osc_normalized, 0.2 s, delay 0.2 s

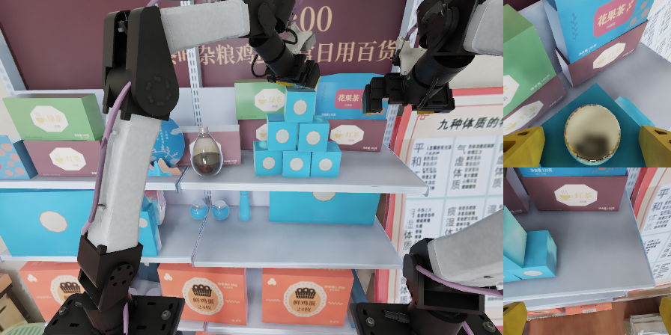R 305 -275 519, 76 -7 -65, -8 -100 1, 93. L 444 -85 553, 60 -52 -60, -65 -76 0, 67. Camera -246 0 670, 88 6 -47, 5 -100 -2

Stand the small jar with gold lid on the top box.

[0.000, 0.000, 0.000, 0.000, 0.000, 0.000, -1.00, -0.125, 0.111, 0.164, 0.000, -0.012, -0.004, -0.44]
